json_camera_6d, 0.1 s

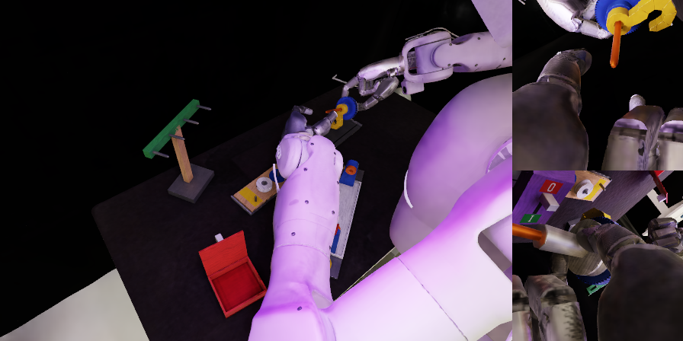R 267 -176 808, -42 83 37, 58 56 -60, 14, tips -53 -84 193, -47 -102 193, -28 -77 100, -9 -79 93, 10 -87 83. L 158 -133 720, 70 -29 66, -71 -19 67, 54, tips -56 65 199, -54 128 200, -23 75 103, -3 77 97, 16 85 87. Camera 703, -1 -66 -75
{"right": {"position": [0.267, -0.176, 0.808], "rotation": [0.699, 0.037, 0.714, 0.580, 0.555, -0.596], "gripper": 0.014, "thumb": [-0.053, -0.084, 0.193], "index": [-0.047, -0.102, 0.193], "middle": [-0.028, -0.077, 0.100], "ring": [-0.009, -0.079, 0.093], "little": [0.010, -0.087, 0.083]}, "left": {"position": [0.158, -0.133, 0.720], "rotation": [0.070, 0.937, 0.341, -0.714, -0.192, 0.674], "gripper": 0.054, "thumb": [-0.056, 0.065, 0.199], "index": [-0.054, 0.128, 0.200], "middle": [-0.023, 0.075, 0.103], "ring": [-0.003, 0.077, 0.097], "little": [0.016, 0.085, 0.087]}}

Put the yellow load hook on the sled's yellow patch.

{"right": {"position": [0.267, -0.176, 0.808], "rotation": [0.699, 0.036, 0.715, 0.581, 0.554, -0.596], "gripper": 0.000, "thumb": [-0.053, -0.084, 0.193], "index": [-0.047, -0.102, 0.193], "middle": [-0.028, -0.077, 0.100], "ring": [-0.009, -0.079, 0.093], "little": [0.010, -0.087, 0.083]}, "left": {"position": [0.160, -0.136, 0.717], "rotation": [0.142, 0.924, 0.354, -0.696, -0.160, 0.700], "gripper": 0.057, "thumb": [-0.056, 0.065, 0.199], "index": [-0.054, 0.128, 0.200], "middle": [-0.023, 0.075, 0.103], "ring": [-0.003, 0.077, 0.097], "little": [0.016, 0.085, 0.087]}}
